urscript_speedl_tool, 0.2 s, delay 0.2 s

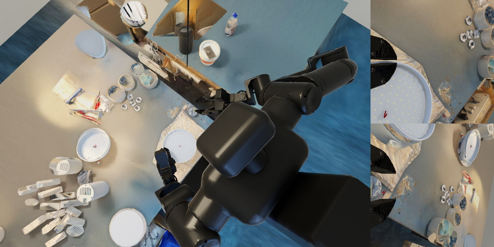R 67 1003 295, -82 57 4, 5 0 100, 41. L -111 1038 67, -20 76 61, 95 0 31, 4. Camera 1140, 0 98 20, 100 0 0

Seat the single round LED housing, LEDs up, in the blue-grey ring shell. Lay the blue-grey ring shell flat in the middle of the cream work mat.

speedl(in_tool([0.000, 0.000, 0.000, 0.00, 0.00, 0.00]), a=5) # right
rq_move(153) # right
speedl(in_tool([0.001, -0.001, 0.003, 0.00, 0.00, 0.00]), a=5) # left
rq_move(255) # left
